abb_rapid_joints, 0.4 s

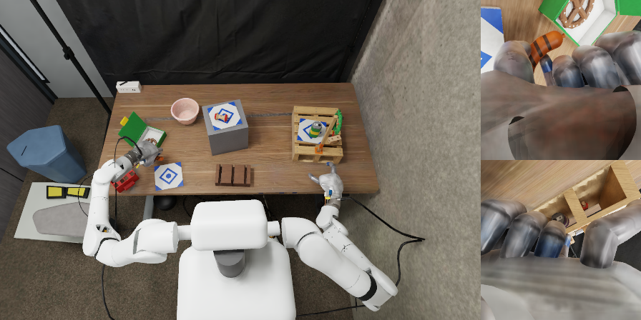R joints -114 -48 11 -119 10 -7 -42, 387 -424 90, 72 44 -53, -45 88 12, 95, tips -57 -118 216, -67 -232 217, -19 -163 137, 1 -167 131, 22 -172 125. L joints 60 52 -6 -87 70 -45 -3, 516 383 74, 25 12 -96, 88 -43 18, 17, tips -40 148 213, -42 189 216, -11 152 136, 10 155 132, 31 158 127. Camera -188 -30 1350, 46 -1 -89, -4 -100 -1
T_ROB_R: MoveAbsJ [-114.5,-48.1,11.2,-118.6,9.6,-6.5,-41.6], vmax, fine, tool0;
T_ROB_R: g_MoveTo 95.0;
T_ROB_R: Set_thumb [-57.2,-118.4,216.2];
T_ROB_R: Set_index [-67.4,-231.8,217.0];
T_ROB_R: Set_middle [-18.6,-163.2,136.6];
T_ROB_R: Set_ring [1.5,-167.3,131.0];
T_ROB_R: Set_little [21.8,-171.6,125.3];
T_ROB_L: MoveAbsJ [60.3,52.1,-6.4,-87.4,70.0,-45.5,-2.5], vmax, fine, tool0;
T_ROB_L: g_MoveTo 17.4;
T_ROB_L: Set_thumb [-39.7,147.7,212.9];
T_ROB_L: Set_index [-41.6,189.5,216.4];
T_ROB_L: Set_middle [-10.7,152.1,136.5];
T_ROB_L: Set_ring [9.7,154.9,131.6];
T_ROB_L: Set_little [30.7,157.8,126.5];

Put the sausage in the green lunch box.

T_ROB_L: MoveAbsJ [52.8,47.5,-3.0,-79.8,71.8,-41.7,0.5], vmax, fine, tool0;
T_ROB_L: g_MoveTo 0.4;
T_ROB_L: Set_thumb [-39.6,147.4,213.0];
T_ROB_L: Set_index [-41.3,188.8,216.2];
